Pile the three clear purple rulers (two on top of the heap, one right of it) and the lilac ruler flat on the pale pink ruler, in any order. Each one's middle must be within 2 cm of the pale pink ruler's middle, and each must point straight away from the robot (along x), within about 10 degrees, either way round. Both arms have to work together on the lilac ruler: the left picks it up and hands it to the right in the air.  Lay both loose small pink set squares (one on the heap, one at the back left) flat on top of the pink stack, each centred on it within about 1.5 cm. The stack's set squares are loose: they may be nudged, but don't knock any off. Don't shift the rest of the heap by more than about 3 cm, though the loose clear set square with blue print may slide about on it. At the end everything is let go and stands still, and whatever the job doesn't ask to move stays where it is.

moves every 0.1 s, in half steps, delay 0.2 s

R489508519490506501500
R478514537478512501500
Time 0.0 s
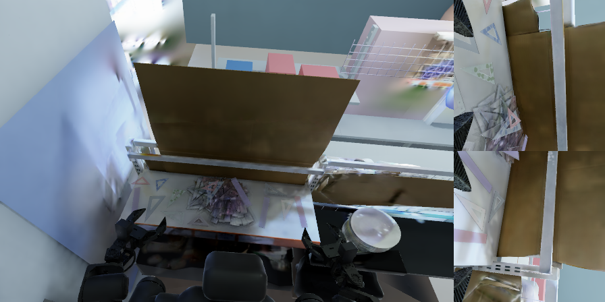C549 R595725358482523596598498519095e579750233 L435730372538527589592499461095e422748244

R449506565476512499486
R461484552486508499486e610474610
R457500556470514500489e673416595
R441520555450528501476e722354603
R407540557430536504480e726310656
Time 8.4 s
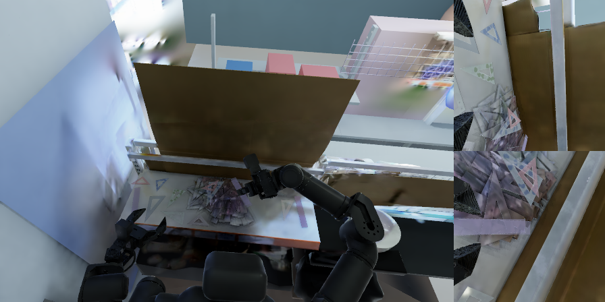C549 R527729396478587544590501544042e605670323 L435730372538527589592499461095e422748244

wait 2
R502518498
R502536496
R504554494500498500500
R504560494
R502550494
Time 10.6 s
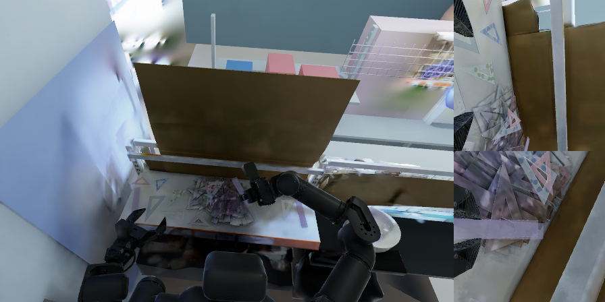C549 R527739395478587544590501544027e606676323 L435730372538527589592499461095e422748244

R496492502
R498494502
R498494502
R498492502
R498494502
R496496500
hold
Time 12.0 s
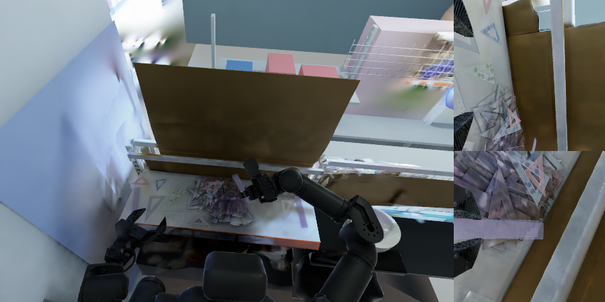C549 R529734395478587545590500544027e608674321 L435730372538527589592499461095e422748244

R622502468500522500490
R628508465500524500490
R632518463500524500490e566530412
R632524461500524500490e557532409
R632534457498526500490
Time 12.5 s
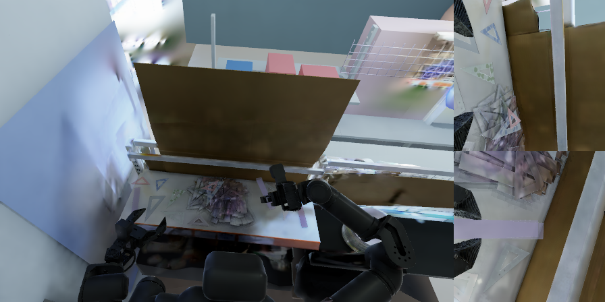C549 R556733388486586548596500528027e623675305 L435730372538527589592499461095e422748244

R630536457498524500490
R618540462498520500490
R610544464498516500490
R579552472498508500490
R553558477
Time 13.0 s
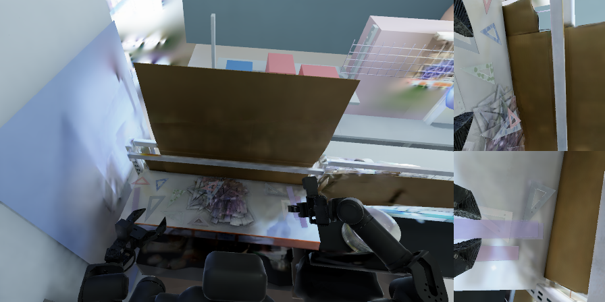C549 R587741379495586551600500510027e634680283 L435730372538527589592499461095e422748244

R521550485
R507540490
R500522494498500500516
R502512494498500500516
R502504496500500500513
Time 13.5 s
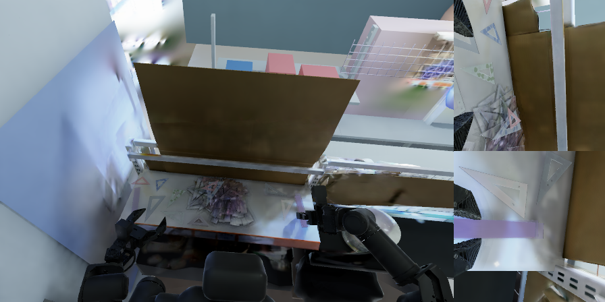C549 R596751376496586550600500507028e636682276 L435730372538527589592499461095e422748244

R502504496500500500506
R500506496
R500506496
R500504498
hold
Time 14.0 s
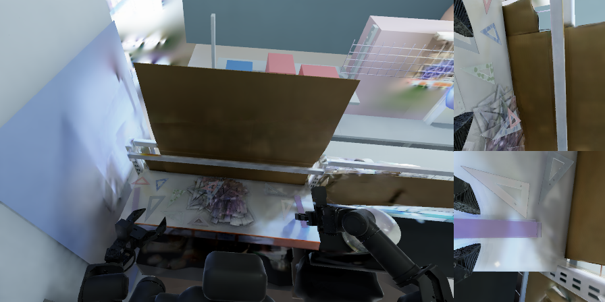C549 R596751376496586550600500507042e636682275 L435730372538527589592499461095e422749245

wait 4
R500480500 L517498511
R500462500 L533496524
R496436500 L566492543488508507494
R490424497 L587490554475514513494e432508728
R483424491 L600466571471522520482e365424761
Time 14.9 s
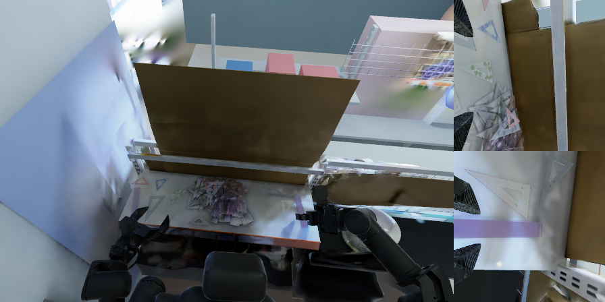C549 R596747374496587549600501507042e636681275 L440732375537531587592497462095e419749252

R479430487 L596464581467522524485
R479446487 L609484584449524529476e322240726
R485458491 L617490592434526536483e379206761
R492476494 L587514600424516544479e470218762
R498488500 L566526611423508552486e553236752
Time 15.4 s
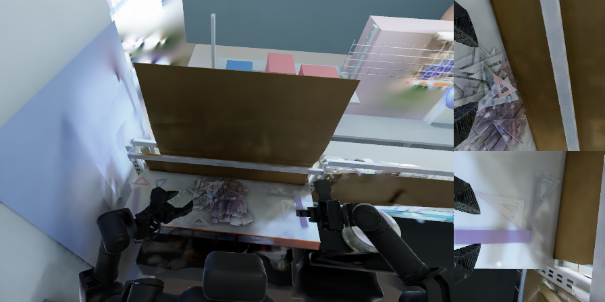C549 R592733371496587549600501507042e636679275 L468727388551548571582497443071e401736296

R500496500 L546524614431504554491e597260717
R500496500 L538518610441504553500e632280683
R500496502 L527506595460502544500e621324632
R498496502 L518496573478500531500e596372581
R498496500 L510484538495498512500
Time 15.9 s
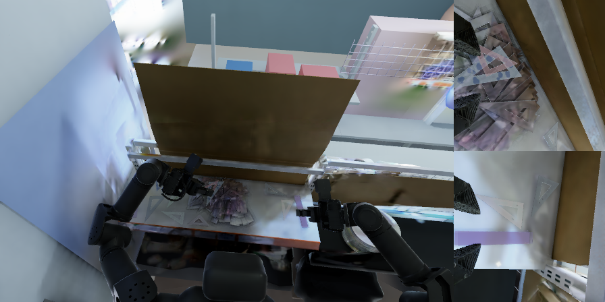C549 R591731371496587550600501507042e636678275 L488734402545582536574488434054e408704334

L501496510
hold
hold
hold
L502518504
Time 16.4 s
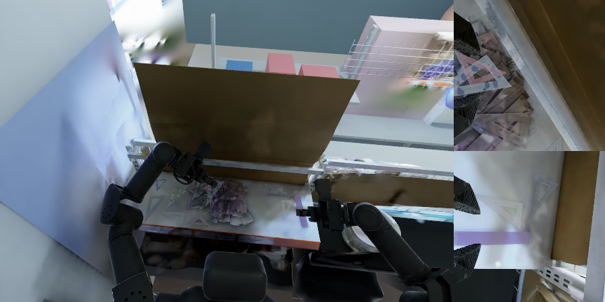C549 R591730371496586550600500507042e636678275 L490732409537588531576491435054e419689343

L507536510
L510554505
L512560501500502498500e488520493
L510548497e480504491
L498536498
L498518500
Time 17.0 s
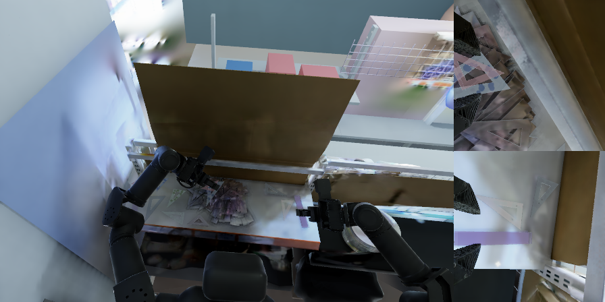C549 R591730371496586550600500507042e636678275 L492743411538587531575490435054e419694342

L500512498
L498504500500500500478e490484497
L498502500500500500478e490482499
L494502500500500502483
L496506498498500502493
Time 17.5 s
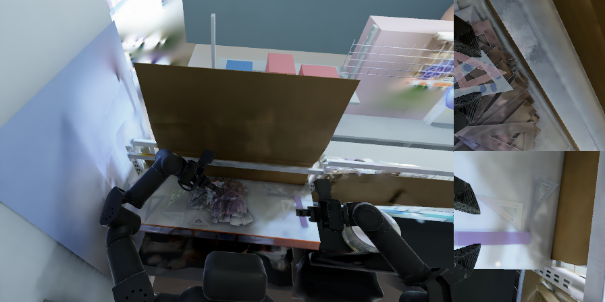C549 R591730371496586550600500507042e636678275 L492746411538587531575490435044e417694341

L498506496498500502495
L498504496500502500495
L498504498500502500495
L496492498498500500505
L496480498
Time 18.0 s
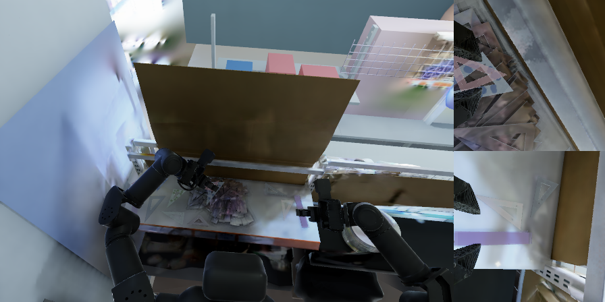C549 R591730371496586550600500507042e636678275 L492746411538587532575491434038e416692341

L500458502
L506438506e500446504
L506452508e496454500
L499476510
L500490504
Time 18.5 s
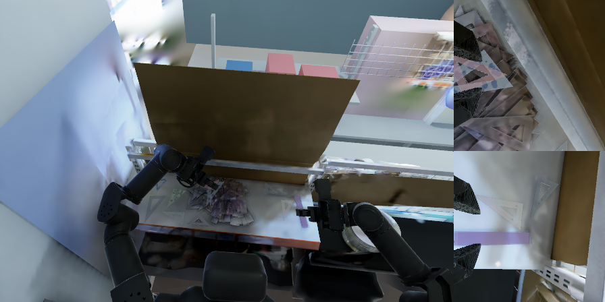C549 R591730371496586550600500507042e636678275 L492740410538588530575490434038e417687342

L504490504
L504490504
L504490504
L502492502
L502494502
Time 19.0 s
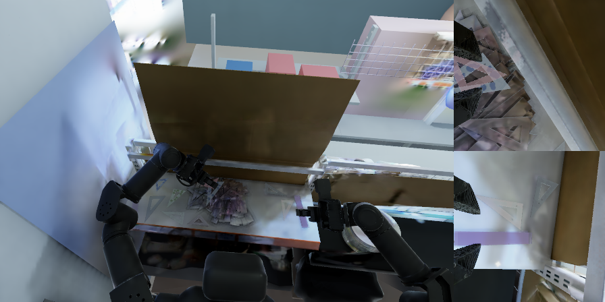C549 R591730371496586550600500507042e636678275 L491739410537588530575491435038e416685342

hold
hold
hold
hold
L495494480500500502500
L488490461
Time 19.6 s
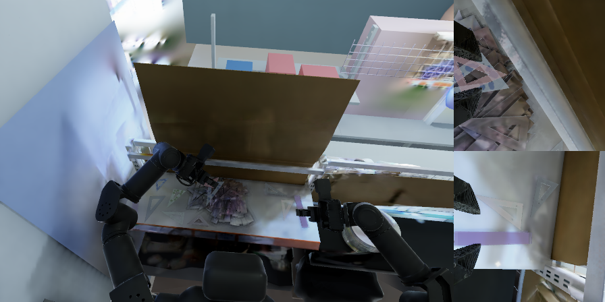C549 R591730371496586550600500507042e636678275 L492738411538587531575490435038e415685341

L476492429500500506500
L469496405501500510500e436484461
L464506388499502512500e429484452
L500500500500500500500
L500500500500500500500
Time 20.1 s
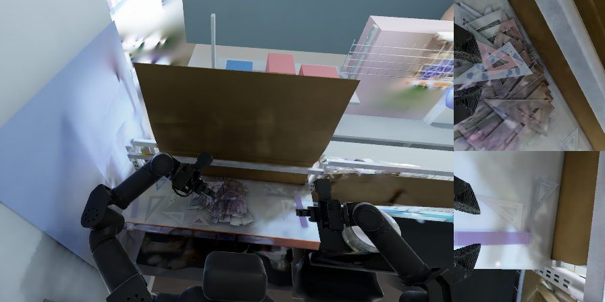C549 R591730371496586550600500507042e636678275 L487735394534589531576493435033e407683336

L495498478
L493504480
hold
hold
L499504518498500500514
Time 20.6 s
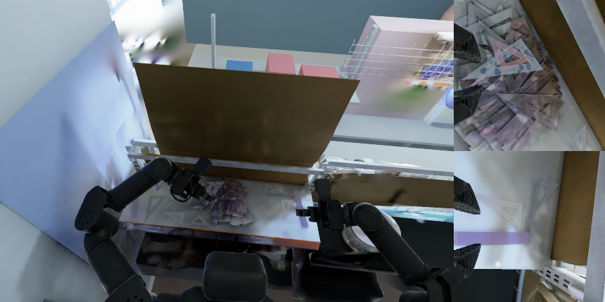C549 R591730371496586550600500507042e636678275 L487735391533589531576494435033e404683335

L502506536494502500507
L509512560492502500517
L514516575490502501513
L519532557490502501510
L520542535e537494518
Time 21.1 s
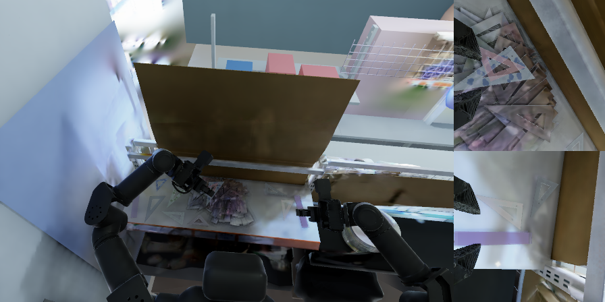C549 R591730371496586550600500507042e636678275 L487737399533590528575493434044e410682338

L517542513e510490505
L502530508
L502516502
L502508498
L502504498
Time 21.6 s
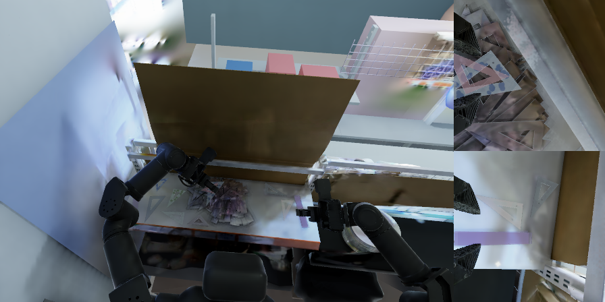C549 R591730371496586550600500507042e636678275 L490745408533591524574490434053e418682343

L502502498
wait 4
L502506498
L502510498
L502508498
L500506500e498482498
L498502502500500502479e498480498
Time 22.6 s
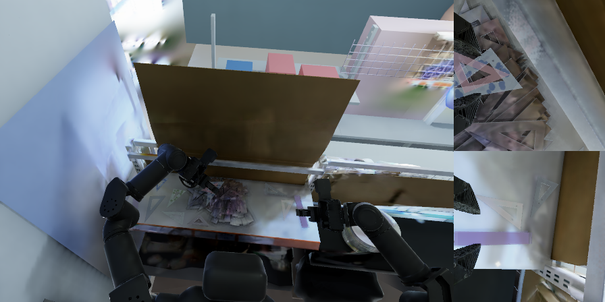C549 R591730371496586550600500507042e636678275 L491746408533591523574490434053e419683343

L494500500500500504479
L496502500500500502483
L498506496498502500491
L500504496498502500491
L500504496500500500491
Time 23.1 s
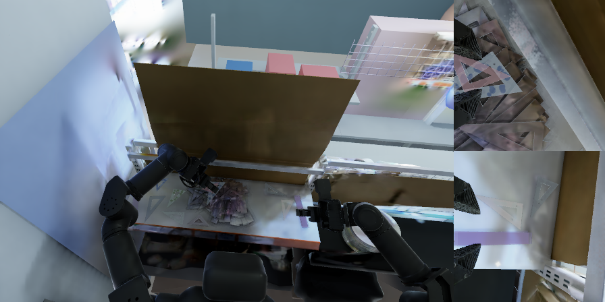C549 R591730371496586550600500507042e636678275 L491746408533591524574491434042e418680343

L498492496
L496480496
L496458500
L503436510
L505452512e508460500
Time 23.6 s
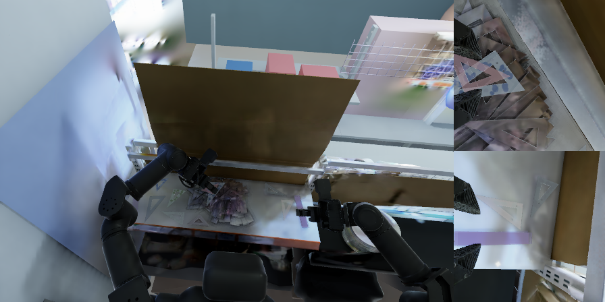C549 R591730371496586550600500507042e636678275 L490745406533592522574490433042e418679343

L503478510e502474498
L496492506
L498492506
L500490506
L502492506
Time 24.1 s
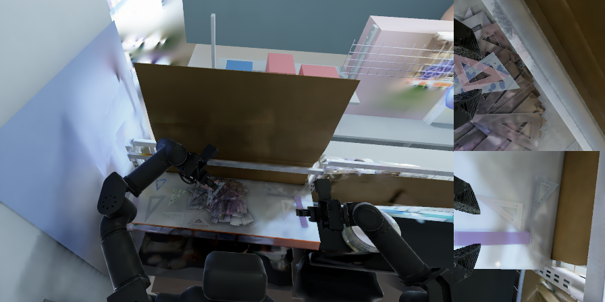C549 R591730371496586550600500507042e636678275 L491739407532592523574490433042e419674343

L502494504
L500496502
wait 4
L493494482500500502490
L488490463
L476492433500500508490
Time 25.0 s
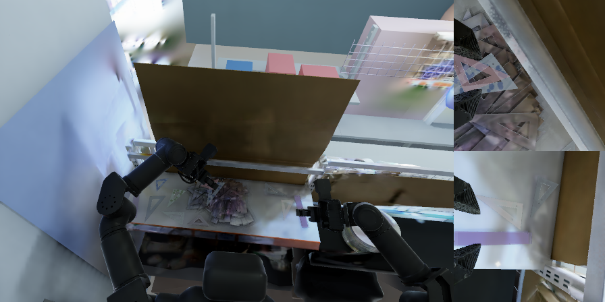C549 R591730371496586550600500507042e636678275 L491738407533592524574491434042e418674342

L469496409499500512490e442480465
L464504392499502512490
L458512386501502512490
L462526390501502512490
L469534399501502512490
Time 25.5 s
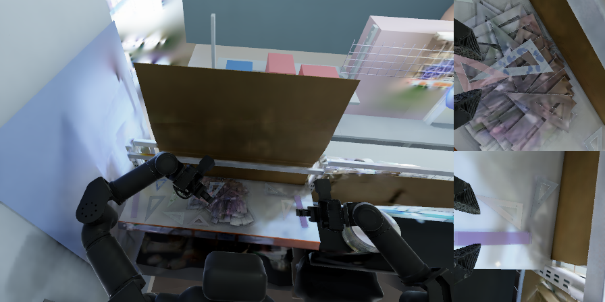C549 R591730371496586550600500507042e636678275 L484736386526594523575496434042e406671334

L478544429498502506490
L488552459
L493546480
L497536488
L500518496500500500516
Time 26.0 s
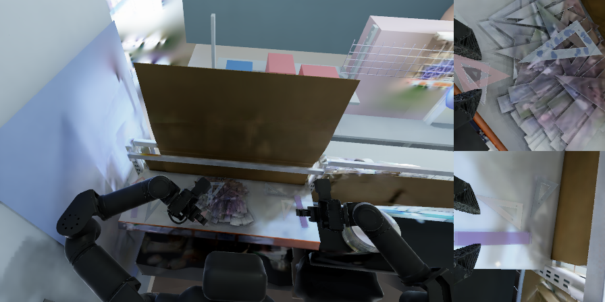C549 R591730371496586550600500507042e636678275 L478745369521595524575501434042e396674326

L500508496500500500516
L500502500500502502513
L500502500498500502506
Le502510502
Le500510500
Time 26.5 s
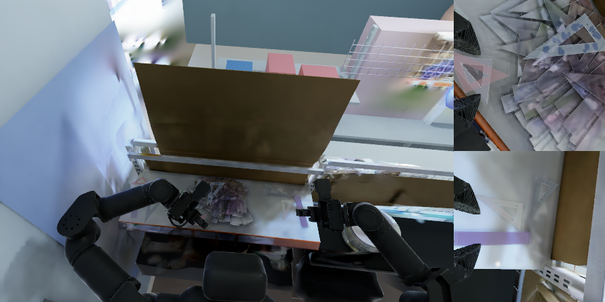C549 R591730371496586550600500507042e636678275 L478749368521595524575500433056e395676326

hold
hold
hold
hold
hold
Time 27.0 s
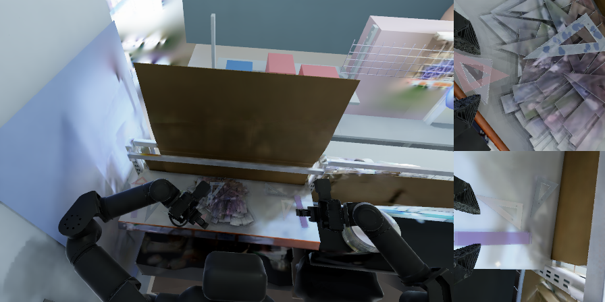C549 R591730371496586550600500507042e636678275 L478749368520595523575500434057e395676326

L494480504
L490458507
L471444528508488500500
L452442539512476501500
L436458545516462503500
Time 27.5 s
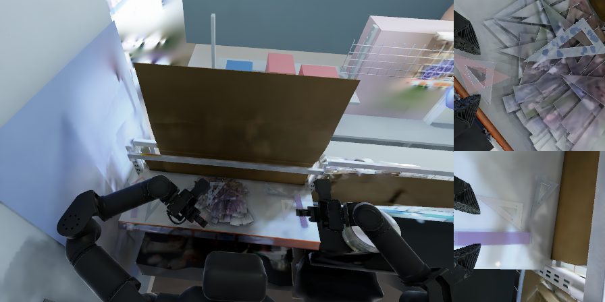C549 R591730371496586550600500507042e636678275 L476744368519595523576501435057e395675325

L432474550520452503500
L430490544520450503500
L430494544520450505500
L428500544520450505500
L430504544518450503500
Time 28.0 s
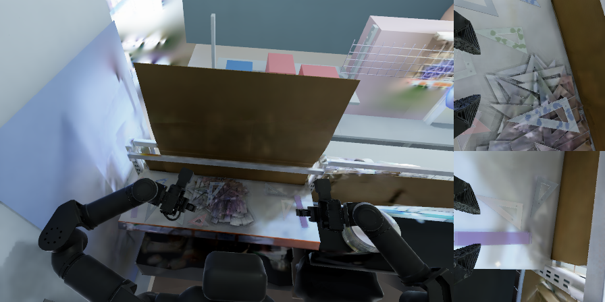C549 R591730371496586550600500507042e636678275 L460736381503590544594512469057e388675317

L428508542518450503500
L430508542518450505500
L430508540518450505500
L432508542518452505500
L432510542518450503496
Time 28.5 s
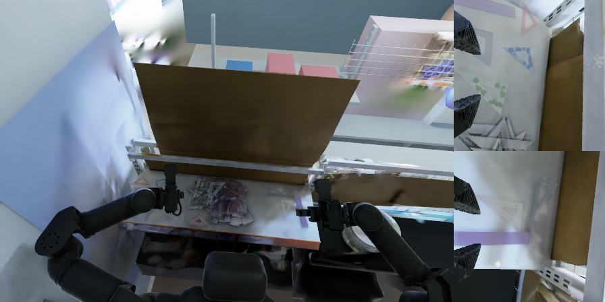C549 R591730371496586550600500507042e636678275 L440735394475580555597517519057e385678314

L428508544520450505500
L424502546520450507500
L424502546520450507500
L426504546520450507500
L426508546518448507500e569466558
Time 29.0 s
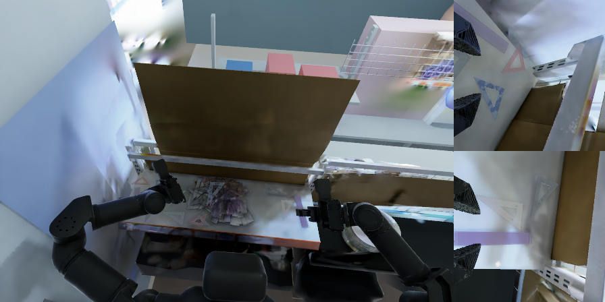C549 R591730371496586550600500507042e636678275 L422737406448569551577511563054e392671321

L428512544518450507500e571484558
L432512544518454507500
L448518533510472505500
L463516524504488502500
L483508511e516492507
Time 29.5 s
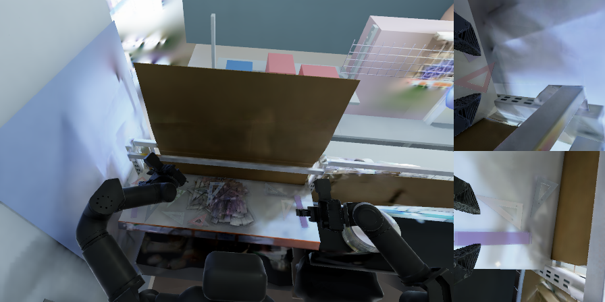C549 R591730371496586550600500507042e636678275 L404739417426558534542501591054e407666334

L496502502e514486505
L500494502
hold
hold
hold
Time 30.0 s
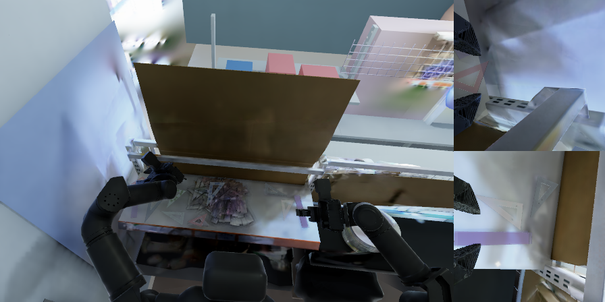C549 R591730371496586550600500507042e636678275 L401741419425558532539500592054e410667336

hold
L494516508
L489532517
L491550513
L494560508e531520522
L498550502e533510520
L498528500
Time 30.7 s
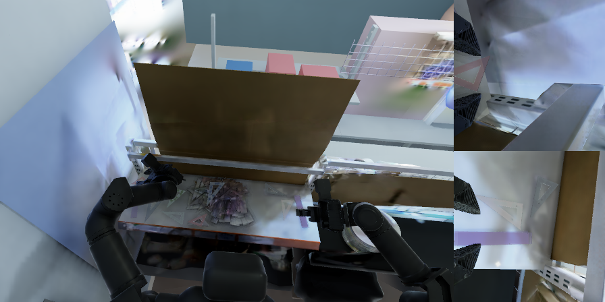C549 R591730371496586550600500507042e636678275 L399748422425558532539499592054e411670338

L498516500
L500512500
L500506500500500502477
L502506500500500500477e510498505
L502506498498500500482
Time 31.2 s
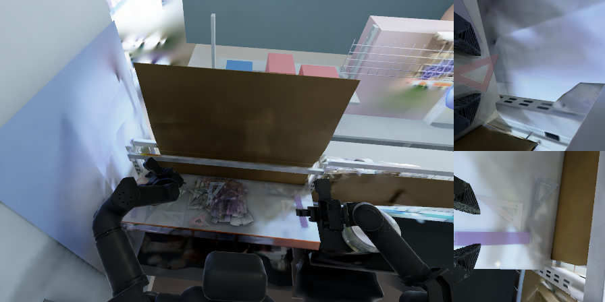C549 R591730371496586550600500507042e636678275 L399753422425558532539500592052e415672340

L502508498498500500490
L502508496498500500490
L502508496498502500490
L502496496
L502484496
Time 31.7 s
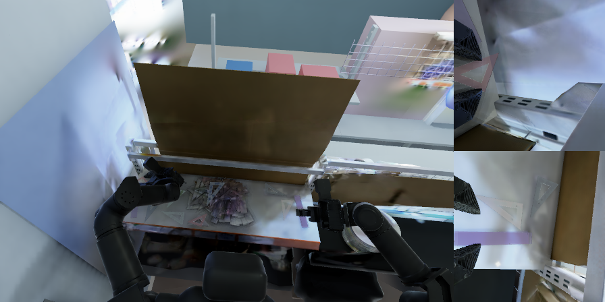C549 R591730371496586550600500507042e636678275 L399753423424557532538499592041e416671340

L500460498
L498442502
L498458504
L498482502
hold
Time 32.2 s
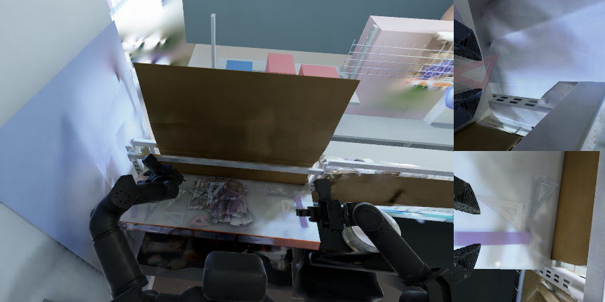C549 R591730371496586550600500507042e636678275 L399746422425558532540500592041e414667339

hold
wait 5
L519492487500506500490
L539484474500514500490
L570474454500534500490
L589468439500550500490
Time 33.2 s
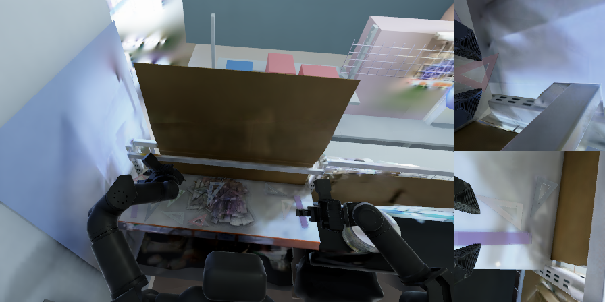C549 R591730371496586550600500507042e636678275 L402744420426557534542500591041e413663337

L602472427500558498490e473430449
L608476424500560498490e481434451
L610480420500560502490
L610488418500560500490
L608498416498560500490
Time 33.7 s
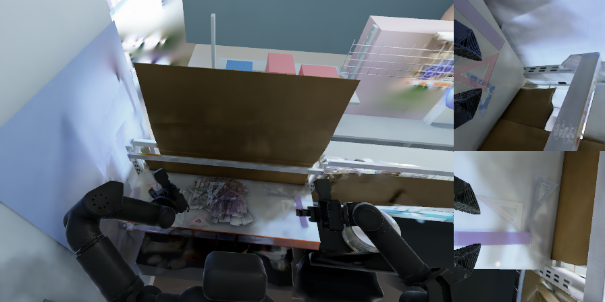C549 R591730371496586550600500507042e636678275 L427738404450557565579500561041e406651326

L608500418498558500490e466496464
L608502418498558500490e456512464
L606504418498558498490
L602508421500546498490
L596514423500530500490e502552540
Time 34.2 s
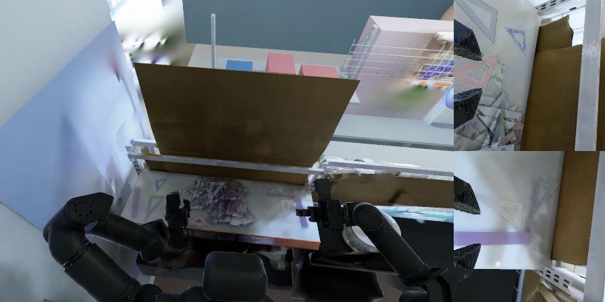C549 R591730371496586550600500507042e636678275 L453737386487557581599501516041e400647318

L579540436496516500490e516584569
L560552455496506496490
L533552474
L513546487
L502522498498500500517e492536506
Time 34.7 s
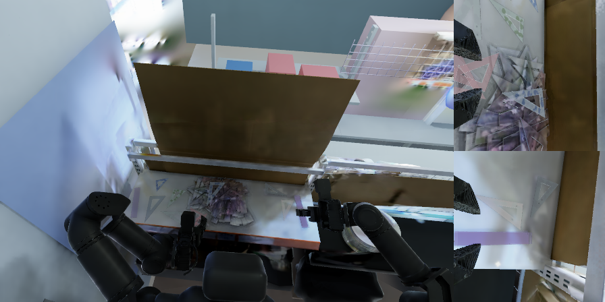C549 R591730371496586550600500507042e636678275 L475743369507557582600500491041e404659329

L502508498500500500517e486524497
L502500500500498498513
L502502500500500500505
hold
hold
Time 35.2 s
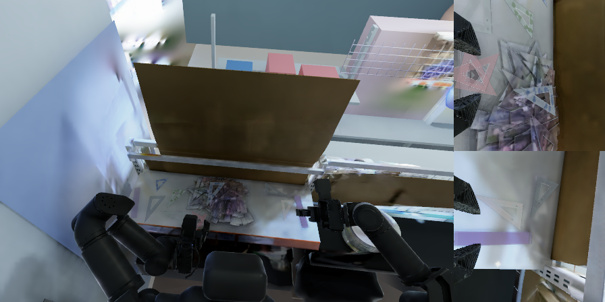C549 R591730371496586550600500507042e636678275 L476747368507558581600500491055e404666332

hold
hold
L496478502
L490454503
L455436514498496498500
L421432522496494498500e369482327
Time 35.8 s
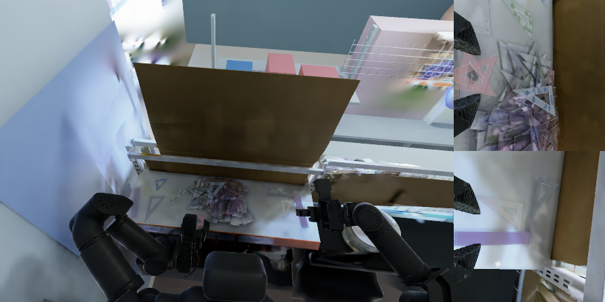C549 R591730371496586550600500507042e636678275 L476745368507558581600501490055e401665328

L392440534496488498495e336620276
L382454542496486494495
L374472545491488490492e464838340
L344482548487486491494e499754366
L302494548486478493492e512658385
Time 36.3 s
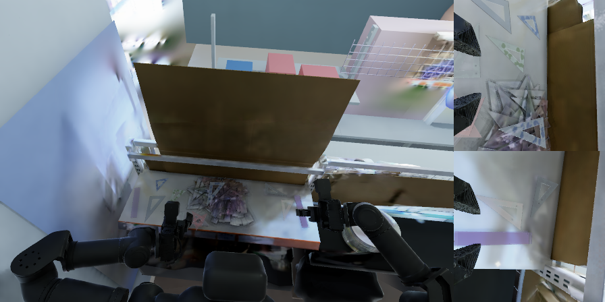C549 R591730371496586550600500507042e636678275 L458737371501564577600504495053e377675296

L292502543484476495494e510572415
L326506535486478497494
L363510531488484499500
L391514526490488499500
L407516523492490498500e492470496
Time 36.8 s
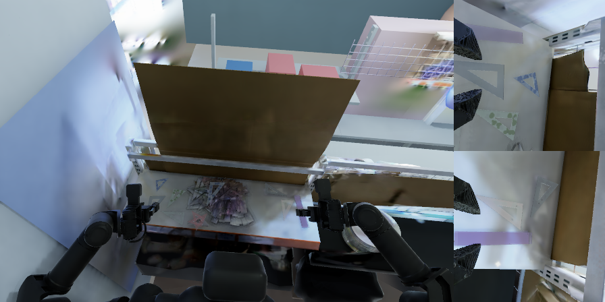C549 R591730371496586550600500507042e636678275 L418737382495573568600501507042e376705276

L435514517496494498500e492472494
L448514509
L476508503
L492502500
hold
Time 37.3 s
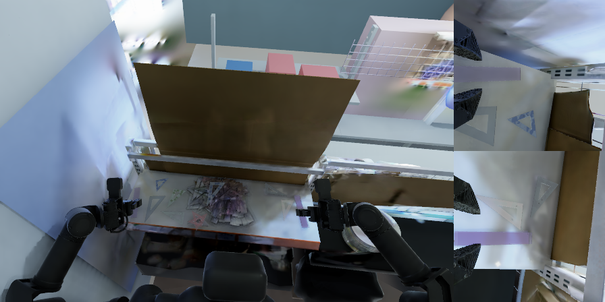C549 R591730371496586550600500507042e636678275 L400740387492576564599500512041e375702275

hold
L502516502
L502534504
L504552502
L504558502
L504546498e500498492
